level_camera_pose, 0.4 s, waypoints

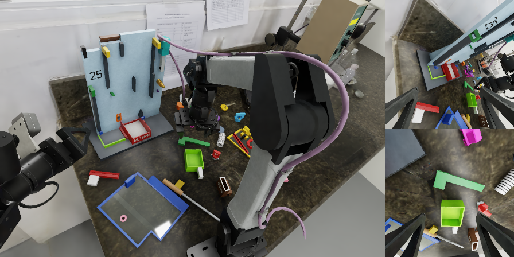R 106 514 431, 3 100 1, 98 -3 19, 73. L -194 446 308, 24 34 91, 69 -72 9, 90. Camera 597, 15 74 66, 98 -20 0
R526629358503600501598497519073 L452611327524534591569428509090

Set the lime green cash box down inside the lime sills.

R529633350504598478599500514073 L451612327524534591570429509090
